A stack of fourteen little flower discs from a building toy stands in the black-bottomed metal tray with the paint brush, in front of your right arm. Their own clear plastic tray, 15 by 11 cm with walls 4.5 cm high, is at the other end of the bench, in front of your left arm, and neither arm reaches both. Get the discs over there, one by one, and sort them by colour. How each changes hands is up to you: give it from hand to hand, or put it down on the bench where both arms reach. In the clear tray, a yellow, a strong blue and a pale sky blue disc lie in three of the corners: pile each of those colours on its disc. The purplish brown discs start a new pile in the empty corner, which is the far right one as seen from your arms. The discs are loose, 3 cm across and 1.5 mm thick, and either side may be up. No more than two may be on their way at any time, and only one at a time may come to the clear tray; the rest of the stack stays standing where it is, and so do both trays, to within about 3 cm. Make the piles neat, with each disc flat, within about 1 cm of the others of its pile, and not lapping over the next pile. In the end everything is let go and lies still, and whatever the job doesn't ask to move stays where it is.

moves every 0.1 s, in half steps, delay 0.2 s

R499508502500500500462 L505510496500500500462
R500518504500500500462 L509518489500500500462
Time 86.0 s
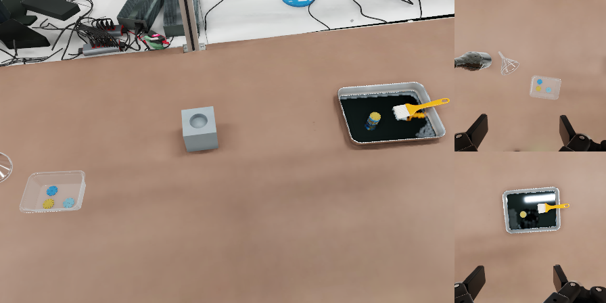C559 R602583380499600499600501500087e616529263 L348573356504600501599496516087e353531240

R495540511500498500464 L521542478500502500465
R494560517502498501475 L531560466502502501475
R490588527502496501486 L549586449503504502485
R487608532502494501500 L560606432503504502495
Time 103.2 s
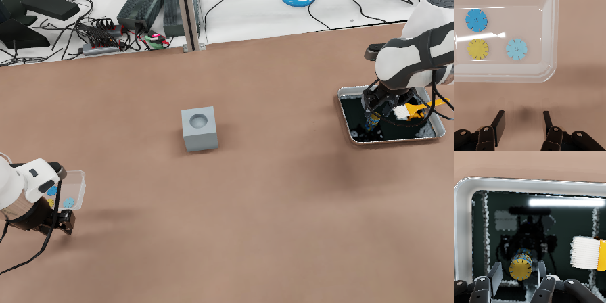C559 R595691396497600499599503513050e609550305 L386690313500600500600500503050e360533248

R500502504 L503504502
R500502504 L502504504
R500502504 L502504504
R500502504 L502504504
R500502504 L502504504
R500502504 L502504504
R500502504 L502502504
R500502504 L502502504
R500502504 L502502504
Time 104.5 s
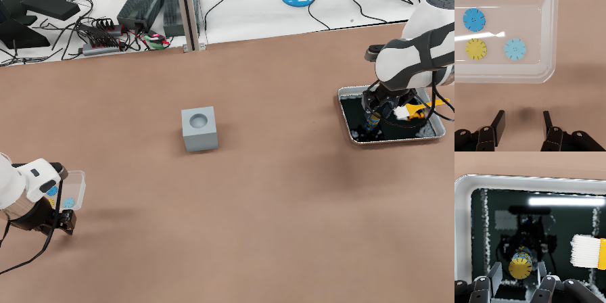C559 R595691395497600498599503513050e609550305 L386691313500600499600500503050e360533249

R499502502500500500490
R501502498500500500490
R501502498500500500491
hold
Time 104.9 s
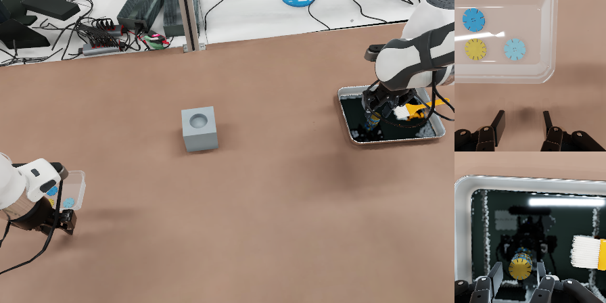C559 R595691396497600499599503513039e609550305 L386691313500600499600500503050e360533249

hold
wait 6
R500500500500500500489
R500500500500500500489
R500500500500500500491
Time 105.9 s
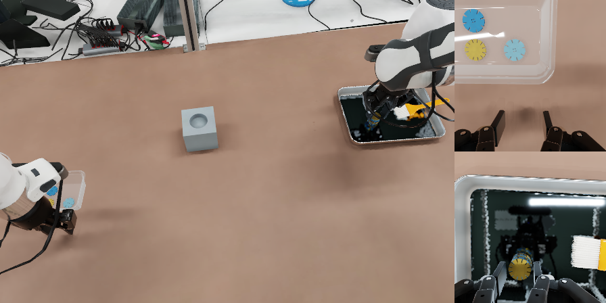C559 R595691396497600499599503513037e609550305 L386691314500600499600500503050e360533249

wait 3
R500488500
R498476499
R478456490
R458438480
R415442458
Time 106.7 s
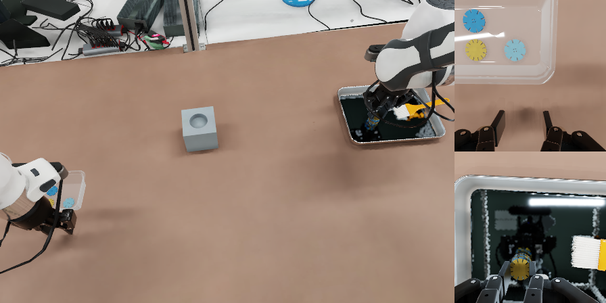C559 R595691396497600499599503513028e609550304 L386691314500600499600500503050e360533249

R381452434
R352468413495502497500
R341480403496502495500
R341486403496502495500
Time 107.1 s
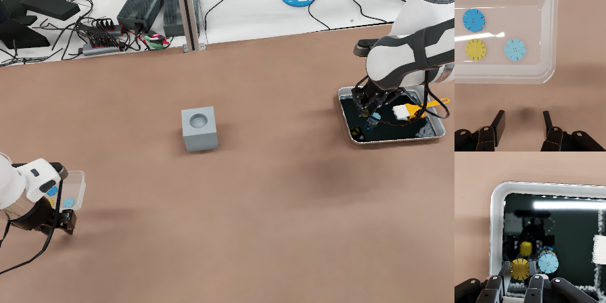C559 R579685392494600501599505514028e605547300 L386691314500600499600500503050e360533249

R348488408497502493500
R352488415500504493500
R355488419502504494500
R353488422502504494500
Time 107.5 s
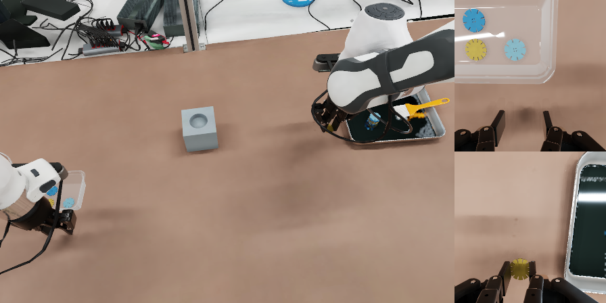C559 R554684380494600498599506514028e598545296 L386691314500600500600500503050e360533249

R349488428503504492500
R346488433504502493500
R344492436503502492500
R343502438502502494500
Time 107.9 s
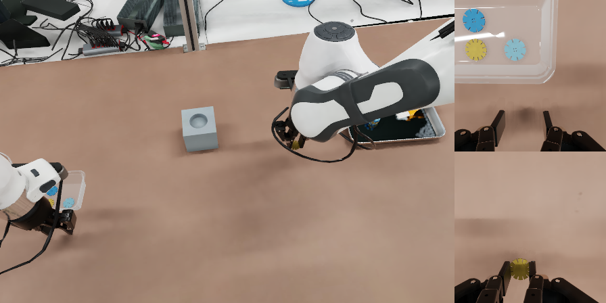C559 R527683365494600499599506514028e589546292 L386691314500600500600500503050e360533249

R342508439500504493500
R360522448499504490500
R373534457499504490500
R407548474499504490500
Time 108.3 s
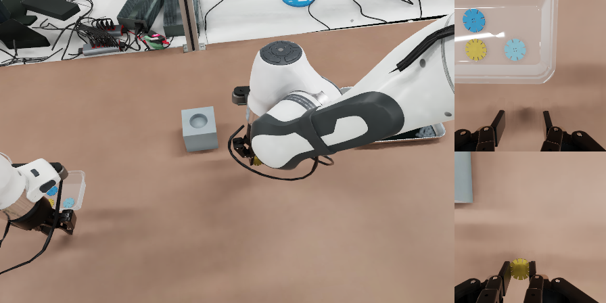C559 R504683354493600500599507514028e582549290 L386691314500600500600500503050e360533249

R435560487499504490500
R467558500500502488500
R485550509502502489500
R494534513503502492500
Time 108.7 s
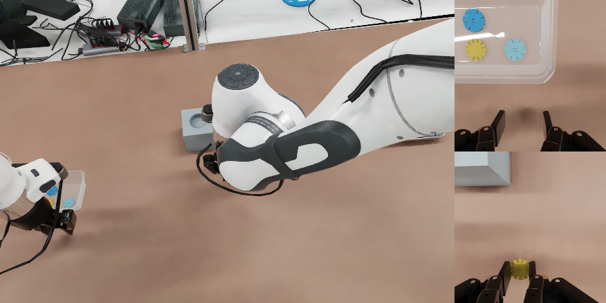C559 R488690347493600498599507513028e573556291 L386691314500600500600500503050e360533249

R497522512503502492500
R497510512504502493500
R499504513504502493500
R500500512504502493500
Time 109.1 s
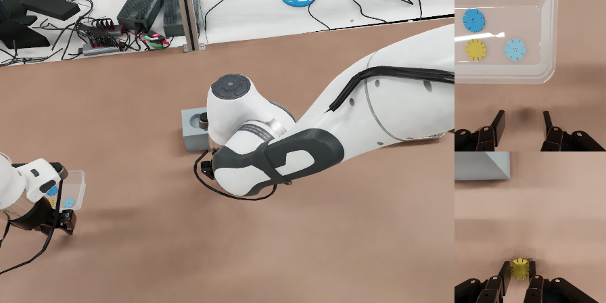C559 R488695347494600497599506513028e570560293 L386691314500600500600500503050e360533249

R501500510504502493500
R502500508504502493500
R502500508504502493500
R503500507504502493500
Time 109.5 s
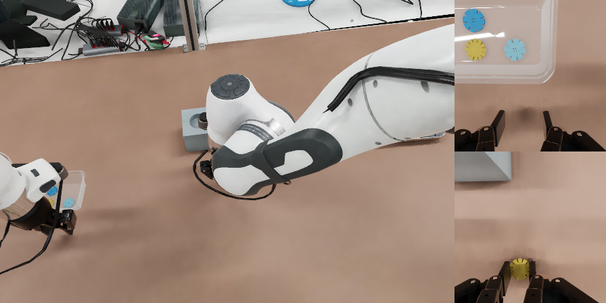C559 R487695348494600498599506513028e570560293 L386691314500600500600500503050e360533249

R502500504
hold
hold
hold
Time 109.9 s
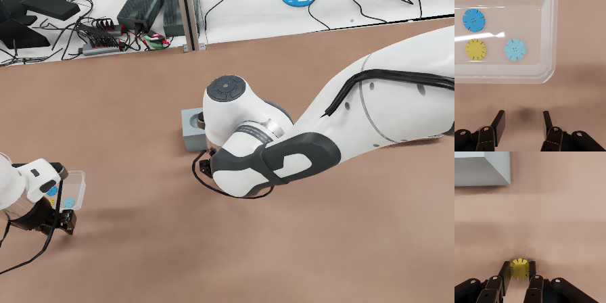C559 R487695349496600500599504512028e569561293 L386691314500600500600500503050e360533249

hold
hold
hold
hold
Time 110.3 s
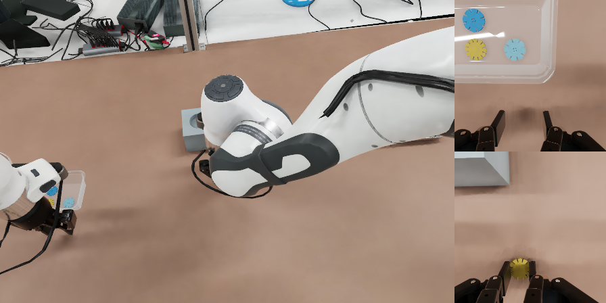C559 R487695349498600500599502512028e569561292 L386691314500600500600500503050e360533249

R501506498
R504510498
R504512498
R503510499
R500506500499500502521
R499502502501500503521 L500498500
R499488502501500503519 L500486500
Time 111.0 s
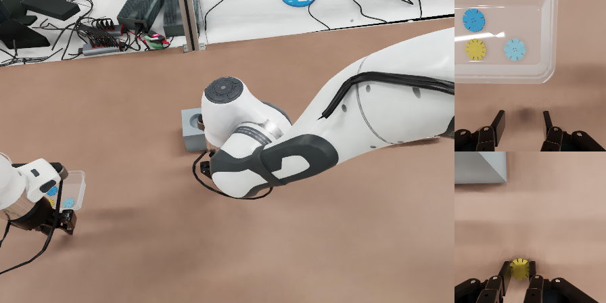C559 R488696348498600499599502512029e568561293 L386691314500600500600500503050e360533249

R499476502501500503509 L500474500
R513450509 L508448503
R532426513 L516426501
R576418530 L562430511
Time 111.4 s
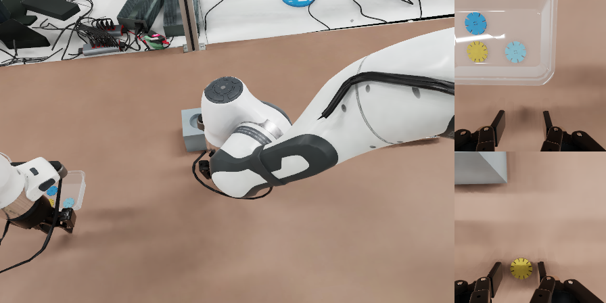C559 R488696349498600500599502512049e569561293 L386689315500600501600500503050e360533247

R619420540 L604440526
R661442548 L646464539
R684462551 L670486547494502498500
R693478547496496502500 L679504555492500497500
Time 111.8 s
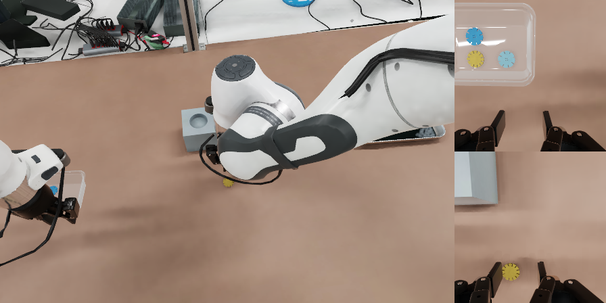C559 R498686358498600501599502511049e576555292 L397679318500600503600500503050e363531242

R687486546497496505500 L682516561489500498500
R678488545498496506500 L681522566489498498500
R670490547499496509500 L682524569488498500500
R666488549501496510500 L682526569488498500500
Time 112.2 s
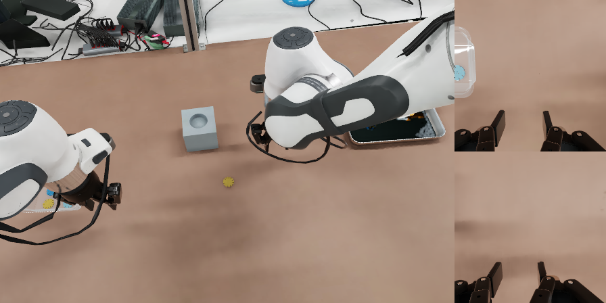C559 R528684369501600499599499511049e587549294 L423676325500600505600500502050e367535251

R665488551502496508500 L680524572490498501500
R665490553502498508500 L678524574490498501500
R663490554502498508500 L676526577492498502500
R660490557504498509500 L676534577492498502500
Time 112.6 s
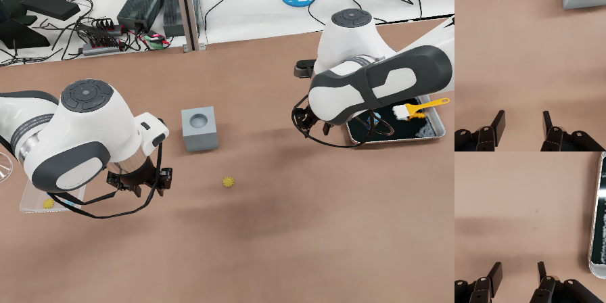C559 R555684380501600498599499511049e596546296 L449676333501600504600499501050e376545264

R659492559504496509500 L675542579492498502500
R644496554505496508500 L653564572492498502500
R627500550505496508500 L632584565493496503500
R589516543503496507500 L590598553493496503500
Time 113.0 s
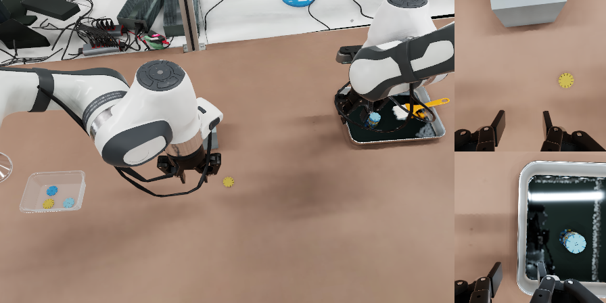C559 R582684389500600498599500511049e604546299 L475677342502600503600498501050e388558274

R560532536503496507500 L559602542493496503500
R526544526503496507500 L530588531493498503500
R505548518503498507500 L513570525493498503500
R495540516505498508500 L503548518493498503500
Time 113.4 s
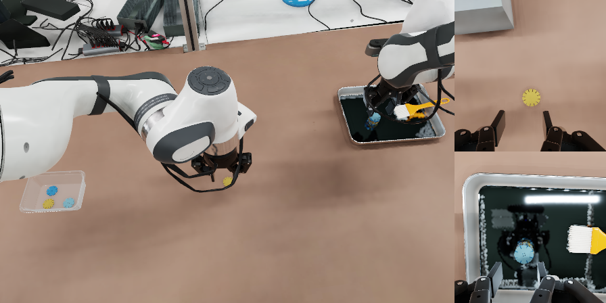C559 R595685393500600498599500511049e609547301 L486688346502600502600498501050e397572279

R491530513505498508500 L498532515495498504500
R491516513505498508500 L495522511
R491506513505498508500 L495516508
R491502513506498506500 L494514506
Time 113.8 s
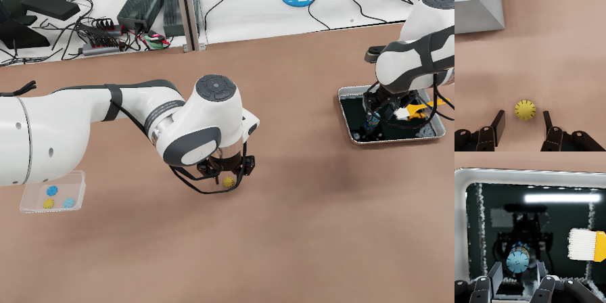C559 R596691394500600497599500511049e609550304 L488694348502600502600498502050e400578281

R492500512506498506500 L492516505
R494502510506498506500 L492516505
R492502509506498506500 L491516506
R494502506504498505500 L494516506
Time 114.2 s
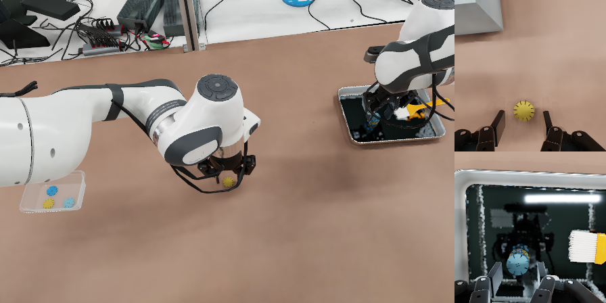C559 R596691395500600498599501512049e609550305 L488694348501600502600499502050e400579281

R496504502 L498512503
L499506502
hold
L501496498
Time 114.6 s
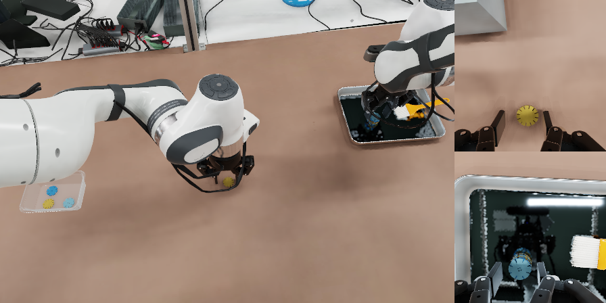C559 R595692396498600499599502512049e609550305 L487697349499600500600500503050e400581282

R500498496 L501494498
R500498496 L500496496
R500498496 L500498496
R499498497 L500498496
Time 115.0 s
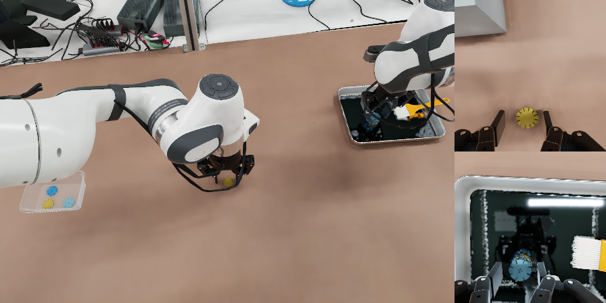C559 R595692396498600499599503512049e609551305 L487697349500600500600500503050e401581282

R501496498 L500498496
R501496498 L500498496
R501496498 L498498496
R500498500500500500490 L503502495
R500498500500500500490 L506508494
R500498500500500500492 L506512494498500499490
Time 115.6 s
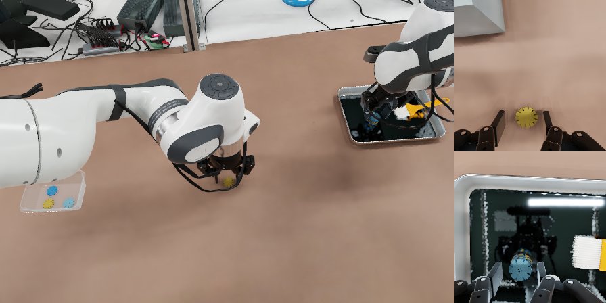C559 R595692396497600499599503512048e609551305 L487696349500600500600500502050e401581282

L505514496498500499490
L504514498498500499492
L504512500
L506508502
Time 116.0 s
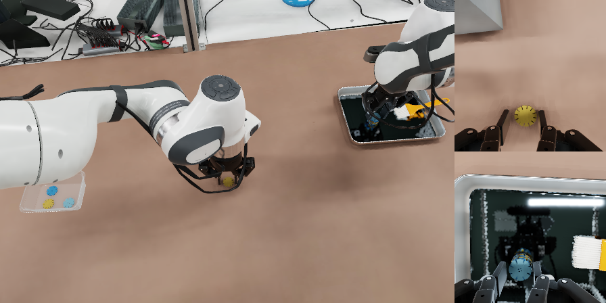C559 R595692396497600499599503512039e609551305 L488697348499600500600501502039e401582282

L506506502
L506506502
L506506502
L506506502
L505504503
L505502503
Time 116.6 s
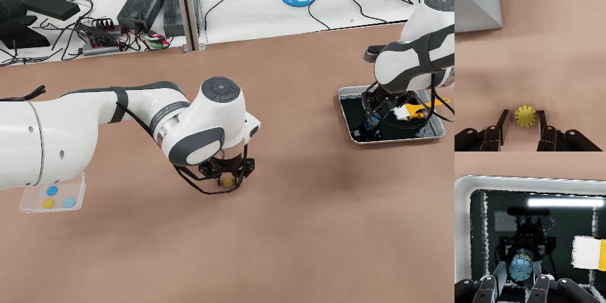C559 R595692396497600499599503512039e609550305 L488698348499600500600501502040e401582282

L503500502
hold
hold
hold
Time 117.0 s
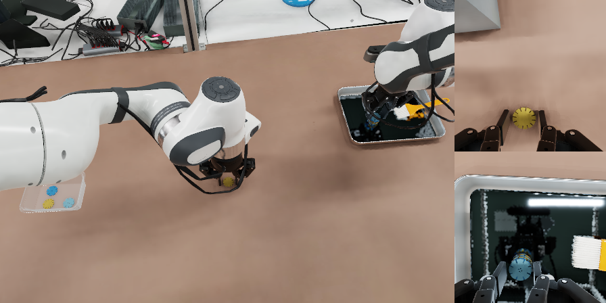C559 R595692396497600499599503512039e609550305 L488698348500600499600500502040e401583282

hold
R500500500500500500489 L500500500501500498484
R500500500500500500489 L500502500501500498484
R500500500500500500490 L500502500501500498487
hold
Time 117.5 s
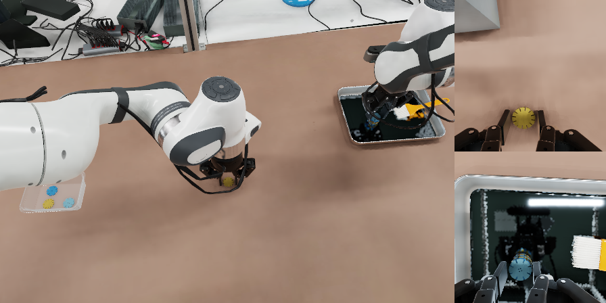C559 R595692396497600499599503512028e609550305 L488698349500600499600500502028e401583282

hold
hold
hold
L497502498
